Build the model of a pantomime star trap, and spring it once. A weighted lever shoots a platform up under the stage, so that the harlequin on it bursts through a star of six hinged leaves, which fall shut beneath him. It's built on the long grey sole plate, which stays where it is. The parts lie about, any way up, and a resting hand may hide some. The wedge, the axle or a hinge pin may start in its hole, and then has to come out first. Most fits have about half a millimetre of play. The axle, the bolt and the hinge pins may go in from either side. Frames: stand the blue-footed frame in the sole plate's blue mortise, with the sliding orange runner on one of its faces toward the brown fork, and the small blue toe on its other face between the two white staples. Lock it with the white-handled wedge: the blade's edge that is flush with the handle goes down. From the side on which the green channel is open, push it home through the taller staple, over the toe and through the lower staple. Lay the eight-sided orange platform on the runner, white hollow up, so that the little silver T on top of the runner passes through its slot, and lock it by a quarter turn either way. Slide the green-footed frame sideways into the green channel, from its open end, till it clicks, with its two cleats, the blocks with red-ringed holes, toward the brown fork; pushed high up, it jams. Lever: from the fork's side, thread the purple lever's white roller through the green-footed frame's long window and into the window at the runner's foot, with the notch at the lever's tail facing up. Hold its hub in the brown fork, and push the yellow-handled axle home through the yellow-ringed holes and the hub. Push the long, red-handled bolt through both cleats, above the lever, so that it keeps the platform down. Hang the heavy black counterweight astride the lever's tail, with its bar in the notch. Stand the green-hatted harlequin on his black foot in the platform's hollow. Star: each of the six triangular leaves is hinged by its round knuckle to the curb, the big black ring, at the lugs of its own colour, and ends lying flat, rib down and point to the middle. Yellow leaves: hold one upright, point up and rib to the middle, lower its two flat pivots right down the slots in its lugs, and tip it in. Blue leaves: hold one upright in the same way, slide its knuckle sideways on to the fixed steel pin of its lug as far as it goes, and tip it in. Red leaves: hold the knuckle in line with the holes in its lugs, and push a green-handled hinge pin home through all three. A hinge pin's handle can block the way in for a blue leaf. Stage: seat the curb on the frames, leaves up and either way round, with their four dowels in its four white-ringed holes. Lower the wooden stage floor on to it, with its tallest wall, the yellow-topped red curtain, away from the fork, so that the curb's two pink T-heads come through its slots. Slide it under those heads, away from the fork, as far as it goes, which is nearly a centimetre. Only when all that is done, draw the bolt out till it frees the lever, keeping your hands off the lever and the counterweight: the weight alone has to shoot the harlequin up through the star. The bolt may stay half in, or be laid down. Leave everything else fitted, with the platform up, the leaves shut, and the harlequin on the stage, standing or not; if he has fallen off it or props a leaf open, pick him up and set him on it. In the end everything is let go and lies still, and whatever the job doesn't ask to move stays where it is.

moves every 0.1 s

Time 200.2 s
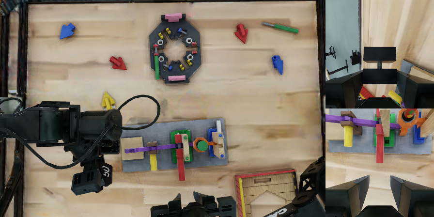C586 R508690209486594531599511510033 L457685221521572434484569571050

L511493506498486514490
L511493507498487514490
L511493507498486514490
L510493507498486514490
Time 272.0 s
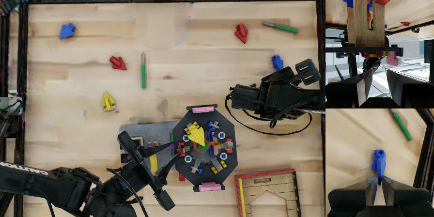C586 R576714290533577555576444533007 L502669239580526554445499583024

R500500500500500500494
R500501500500500500494
R500500500500500500494
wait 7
R500492500 L496493496
R500484500 L493487493499500501500
R500471500 L487477489
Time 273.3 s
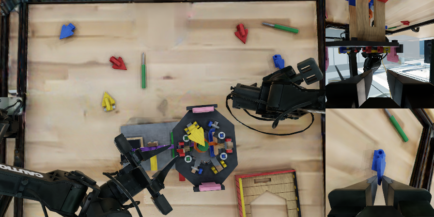C586 R576710290533577555576444533007 L500665237580527554445499583024

R501463500 L483471488
R500470500 L486477491
R500480499 L492487496
R500485500 L495492498
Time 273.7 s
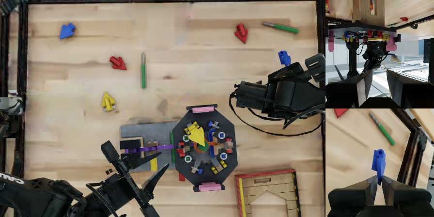C586 R576700290533576555575443533007 L495657234580527554445499583024

R498486500 L496493497
R500487500 L496493497
R500488500 L496494498
R500489500 L497495499
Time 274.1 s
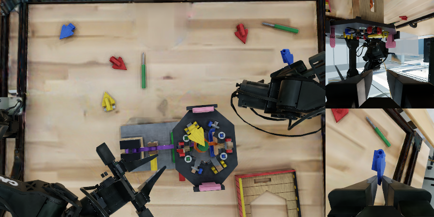C586 R576695290533576555575443533007 L494655233580527554445499583024

R500490500 L497495499
R499491500 L497495499
R499493500 L498496499
R499494500 L499498499
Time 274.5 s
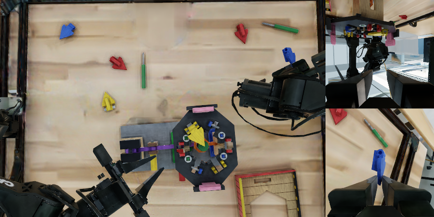C586 R576692290533576555575443533007 L493654233580527554445499583024

R500494500
R500494500
R500494501
R499494500
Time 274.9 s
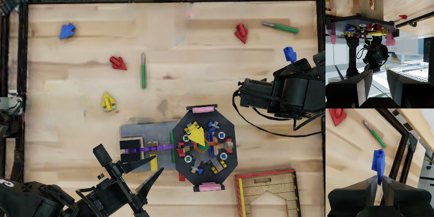C586 R576690290533576555575443533007 L493653233580527554445499583024

R499494500
R500495500
R500495500
R500495500
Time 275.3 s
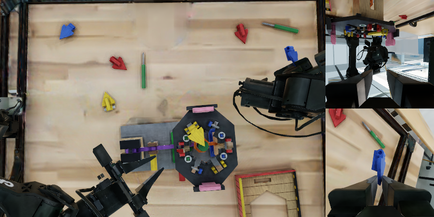C586 R576688290533576555575443533007 L493653233580527554445499583024

R500494500
R499494500
R499494500
R500495500
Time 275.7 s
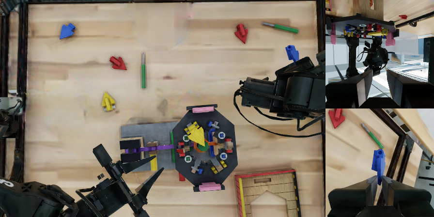C586 R576686290533576555575443533007 L493653233580527554445499583024

R500497500
hold
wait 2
R499499500
R497499500501501502494
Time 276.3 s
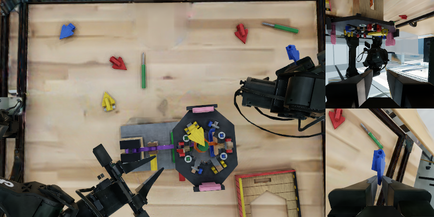C586 R576685290533577555576444533007 L493653233580527554445499583024

R496498500502502503494
R493497500503503505494
R491496500503504506494
R489495500504505507494
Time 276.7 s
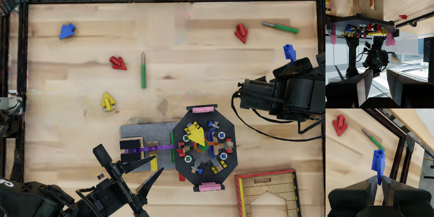C586 R573684289530577557581448527007 L493653233580527554445499583025

R487493500505506509494
R485493499506506511494
R483492498506507512494
R481491497506508514494
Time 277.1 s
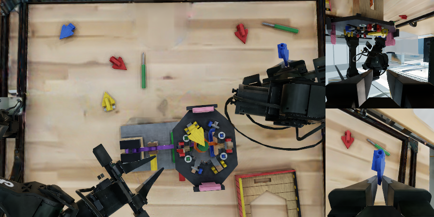C586 R567681289524576561590459516007 L493653233580527554445499583025

R480490497506509515494
R479490496506510516494
R477489495506510517494
R476488494506511519494
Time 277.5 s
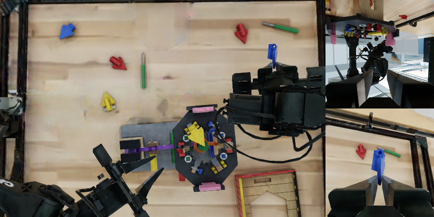C586 R558677287515575565598480501007 L493653233580527554445499583025

R476487493505511520494
R475486492505512521494
R474486490504512522494
R474485489503512523494
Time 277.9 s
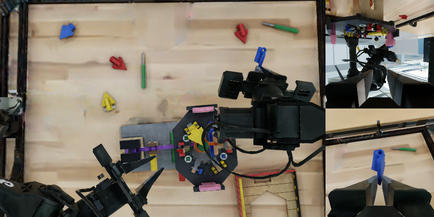C586 R549672284505573568599506486007 L493653233580527554445499583025

R474485487502512525494
R474484486502513525494
R475484485501513525494
R475484484500513526494
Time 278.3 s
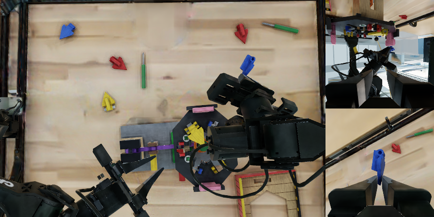C586 R538666279492570571587539471007 L493653233580527554445499583025

R476484482498513526494
R476483480497512527494
R477483479496512527494
R478483479495512527494
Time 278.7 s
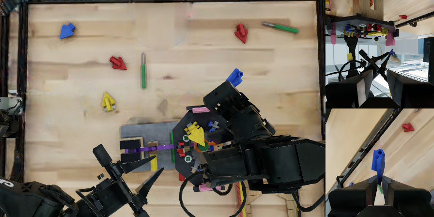C586 R528660271478567571561566456007 L493653233580527554445499583025

R479483478494512526494
R480483478493512526494
R481483477492511526494
R483484477491511525494
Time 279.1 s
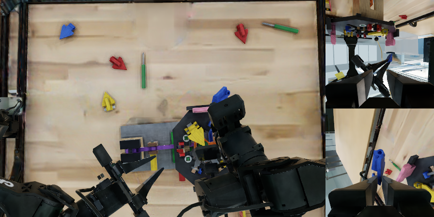C586 R519652261464563569521578441007 L493653233580527554445499583025

R484484476491510525494
R485484476490510524494
R487484476489509523494
R488485477489509522494
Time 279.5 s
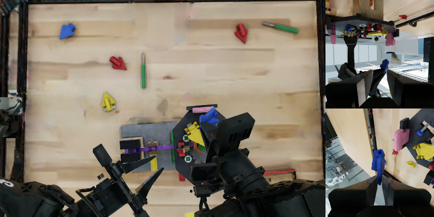C586 R513646251453558567487570430007 L493653233580527554445499583025

R489486478489509521494
R490486478488508520494
R492487479488507519494
R493488480489507518494
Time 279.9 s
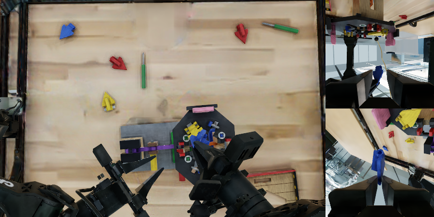C586 R509641242445554563462552423007 L493653233580527554445499583025

R494488481489506516494
R495489482489506515494
R496490484490505514494
R496492484491504512494
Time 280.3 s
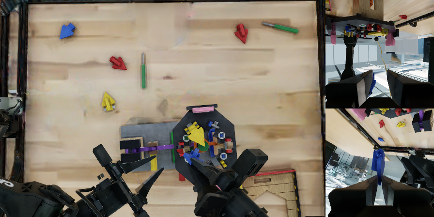C586 R507636235439551560447531421007 L493653233580527554445499583025

R497492486491504511495
R497493488492504509494
R498495491494503507495
R499496493496502506495
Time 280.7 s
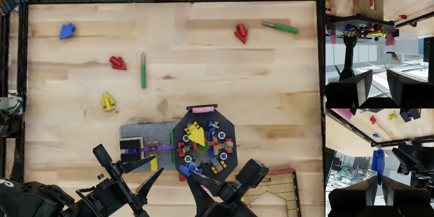C586 R506634230435549558441516421007 L493653233580527554445499583025

R499497495497501504495
R499498497498501503495
hold
hold
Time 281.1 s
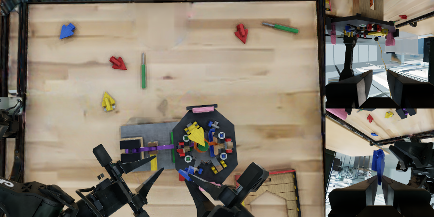C586 R505633229434548558440512421007 L493653233580527554445499583025

hold
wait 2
R499504500
R497515498
R495528497
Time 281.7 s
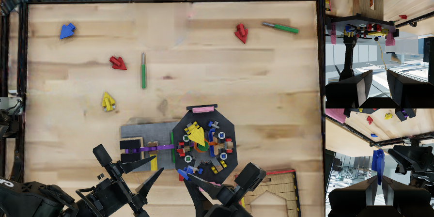C586 R505637229434548558440513421007 L493653233580527554445499583025

R494539497
R496546498
R500549500
R503546502
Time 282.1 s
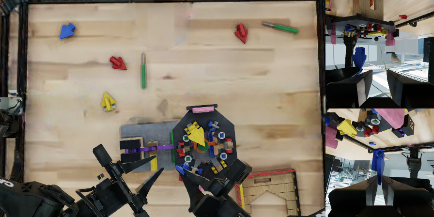C586 R504656229434548558439513421007 L493653233580527554445499583025

R505537503
R504522503
R502509502
hold
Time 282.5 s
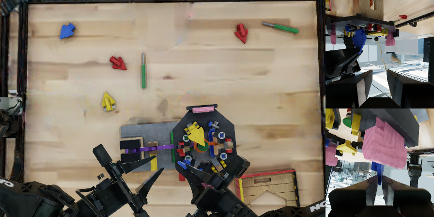C586 R505664229434548558439512421006 L493653233580527554445499583025

hold
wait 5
R500500499498496500495
R501500497497492500495
R500503498498494500495
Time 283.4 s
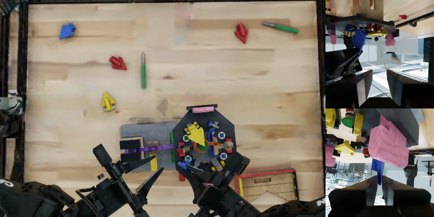C586 R505663229431549553444510418006 L493653233580527554445499583025

R500504499
R500506500
R500505499
R500504499
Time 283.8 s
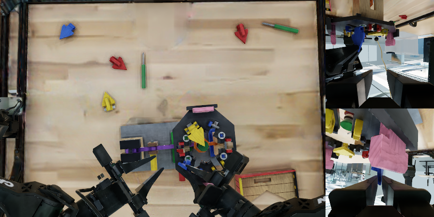C586 R506665229430549552445510417006 L493653233580527554445499583025

R500504500
R500503500
R500503500
R500504500
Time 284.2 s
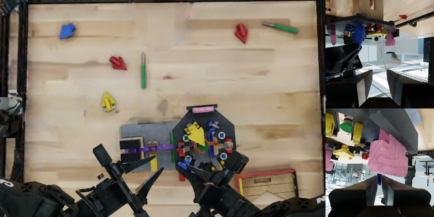C586 R506666229430549552445510417006 L493653233580527554445499583025

R500504500
R500504500
R500500500
hold
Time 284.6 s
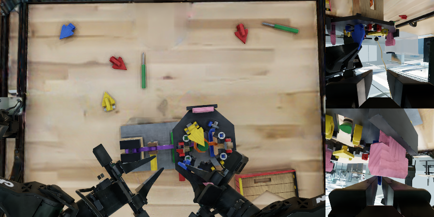C586 R506666229430549552445510417006 L493653233580527554445499583025

hold
hold
hold
R500500499499501501495
R501500499499501502495
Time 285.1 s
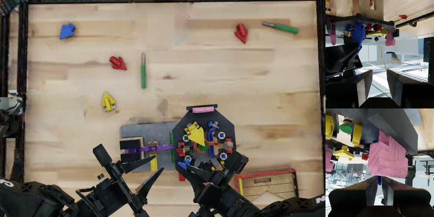C586 R506666229430549552444509417006 L493653233580527554445499583025

R502500498
R503500498
R503500498
R504500498
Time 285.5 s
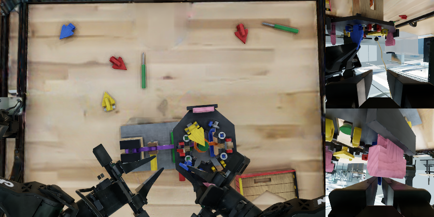C586 R506666228430548552444509417006 L493653233580527554445499583025

R504500498
R504500498
R504500498
R504499498
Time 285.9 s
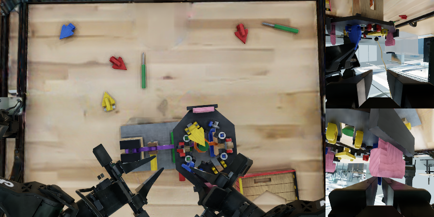C586 R508666228430548552444509417006 L493653233580527554445499583025

R504499498
R504500498
R504501498
R503500498
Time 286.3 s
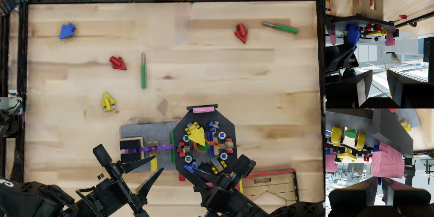C586 R509666227430548552444509417006 L493653233580527554445499583025

R503499498
R504500498
R504500498
R504500498
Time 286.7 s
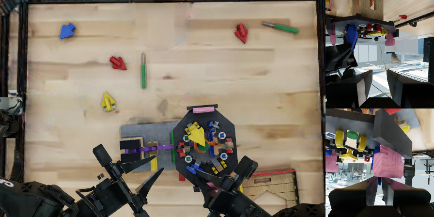C586 R510666226430548553444509417006 L493653233580527554445499583025

R503500498
hold
hold
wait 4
R500500501500500500514
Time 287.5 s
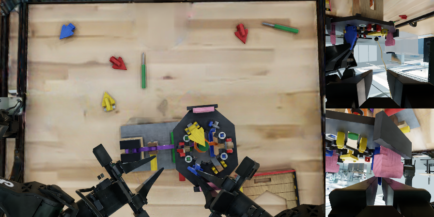C586 R511666226430548553444508418007 L493653233580527554445499583025

R500500502500500500508
R501500503500500500513
R501500505500500500507
R501500505500500500505
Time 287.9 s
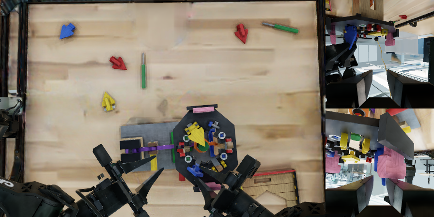C586 R512666227430548552444508417020 L493653233580527554445499583025

R502500505
R502500505
R502500504
R502500504
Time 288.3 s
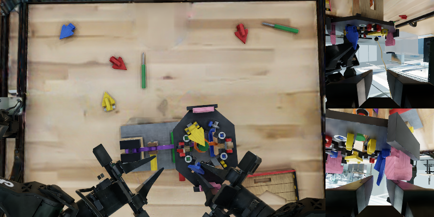C586 R512666229430549552444508418021 L493653233580527554445499583025

R502499505
R502499505
R501499505
R501499505
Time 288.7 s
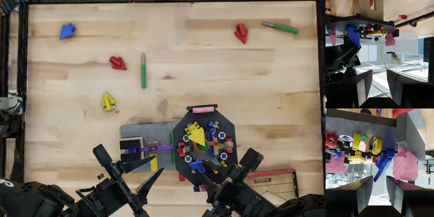C586 R513666230430549552444508417021 L493653233580527554445499583025

R502500506
R502500506
R502500504
R501499504
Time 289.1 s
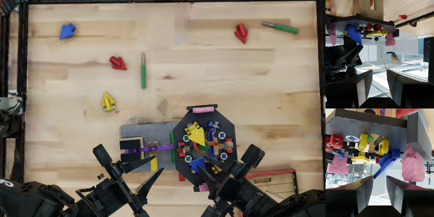C586 R514667232430549552444508417021 L493653233580527554445499583025

R502499505
R502499505
R502500505
R501500505
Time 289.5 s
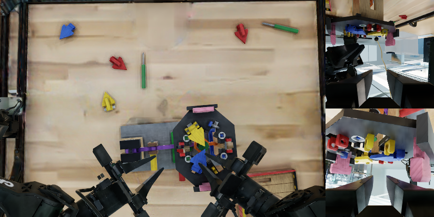C586 R515666234430549552444508417021 L493653233580527554445499583025

R501499505
R502499506
R502500505
R501500503
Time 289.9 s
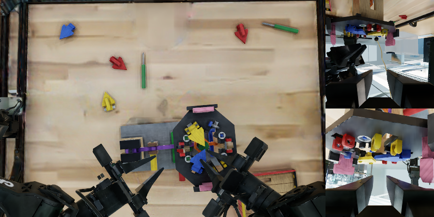C586 R516666235430549552444508417021 L493653233580527554445499583025

hold
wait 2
R505496496
R516489488
R524483483
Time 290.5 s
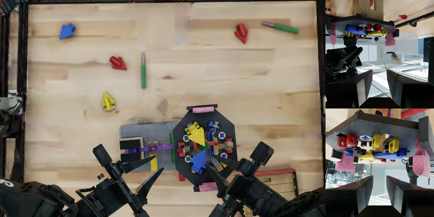C586 R519664232430549552445509417021 L493653233580527554445499583025

R521483486
R510491494
R503498500
hold
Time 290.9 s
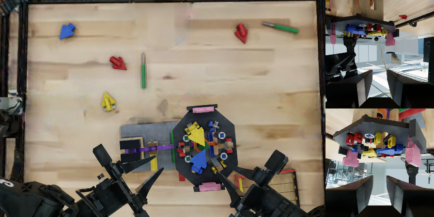C586 R524661230430548552444508417021 L493653233580527554445499583025

hold
hold
L501503503
L503512509496499503500
L504524520491497506500
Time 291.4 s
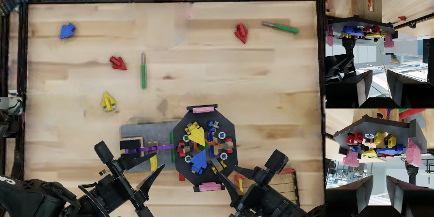C586 R524661230430548552444508417021 L493655234580528554444500583025

L503537530485495509500
L499549537481493512500
L491556542475489513500
L481561546471484515500
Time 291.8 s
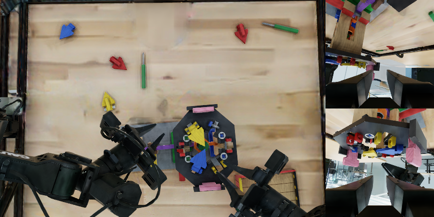C586 R524661230430548552444508417021 L491676251564558550432513572025

L469562546467478516500
L459560540465473517500
L451554532464469517500
L447545524466466516500
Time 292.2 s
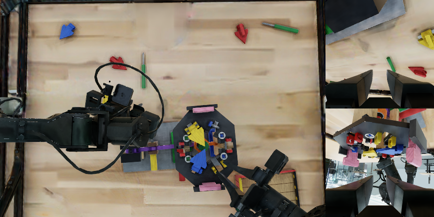C586 R524661230430548552444508417021 L476696265534587536409520536025

L448535514468465514500
L452526507472466513500
L461517501477471511500
L471510499483478509500
